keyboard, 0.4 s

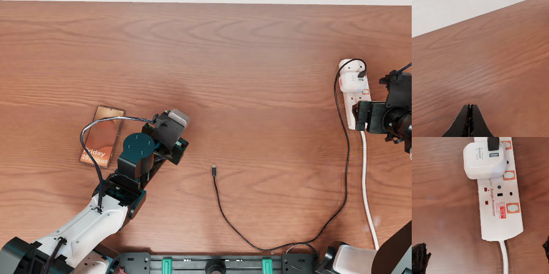R 407 754 324, -3 82 58, 100 3 0, 91. L -50 750 296, 47 34 81, 84 10 -53, 0. Camera 888, 1 95 32, 100 -1 0

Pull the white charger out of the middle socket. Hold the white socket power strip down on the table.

R> d4 f25 w46 k9 x1 L> d59 f5 w7 e8 j3
